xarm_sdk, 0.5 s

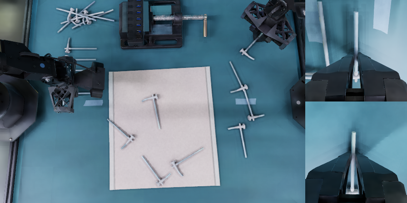R 213 -296 14, 1 1 -100, -69 -72 -1, 3. L 44 265 16, 0 2 -100, -100 0 0, 2. Camera -159 4 784, 22 3 -97, 0 -100 -3
right.set_servo_cartesian([212.8, -296.3, 13.7, -179.3, 0.0, -43.9])
right.set_gripper_position(35)
left.set_servo_cartesian([44.0, 264.7, 16.5, 180.0, 1.2, -90.1])
left.set_gripper_position(27)

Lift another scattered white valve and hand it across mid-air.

right.set_servo_cartesian([209.4, -296.1, 29.1, -179.4, 0.0, -43.4])
right.set_gripper_position(0)
left.set_servo_cartesian([44.1, 265.3, 17.7, 179.9, 1.4, -90.0])
left.set_gripper_position(259)
